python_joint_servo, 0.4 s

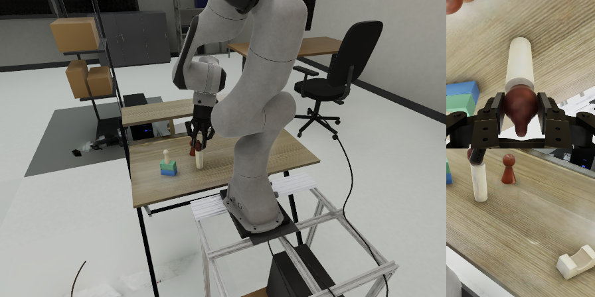R joints 4 -17 9 -167 29 132 -16, 248 107 118, -30 26 -92, -64 -77 -1, 29. Camera -562 304 663, 77 -29 -57, -35 -94 0
arm.servo_j([0.072, -0.290, 0.149, -2.922, 0.503, 2.309, -0.285])
arm.gripper.move(0.029)

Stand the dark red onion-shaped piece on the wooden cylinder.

arm.servo_j([0.072, -0.262, 0.152, -2.906, 0.505, 2.313, -0.278])
arm.gripper.move(0.000)
